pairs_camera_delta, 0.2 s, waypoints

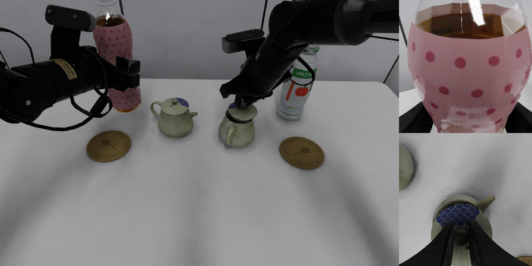R 92 -68 569, -20 38 90, 91 -27 32, 13. L -151 -131 507, 36 -38 85, 93 27 -26, 61. Camera 442, 2 -73 -68

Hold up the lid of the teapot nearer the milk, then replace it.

R: position x=-3 y=-2 z=+2 rotation rx=+0.6 ry=+0.0 rz=+0.0 grip=-13 | L: position x=-27 y=+28 z=+7 rotation rx=+0.4 ry=-3.1 rz=-3.4 grip=-26
